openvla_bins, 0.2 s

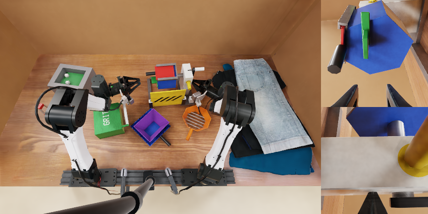R 174 -138 857, -80 -54 28, 1 -47 -88, 0. L -116 -126 805, 93 -32 18, -4 40 92, 29. Camera 805, 0 -46 -89

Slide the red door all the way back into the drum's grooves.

126 126 129 127 130 131 0 128 128 128 128 128 128 80
